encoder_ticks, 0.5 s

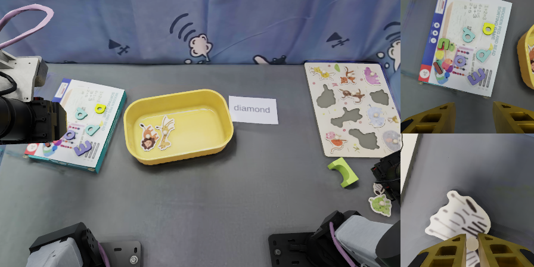R joints -52 72 27 -26 6 18, 129 -418 17, 12 -31 -94, -94 -33 -1, 9. L joints 17 58 57 -66 7 15, 216 275 187, 42 0 -91, 1 -100 1, 32. Camera -25 33 625, 44 -5 -90, -5 -100 3
1459,2865,2351,1748,2115,2252,9,2246,2706,2700,1300,2130,2221,32

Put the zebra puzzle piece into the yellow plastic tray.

1462,2808,2420,1620,2114,2247,0,2246,2706,2700,1300,2130,2221,33
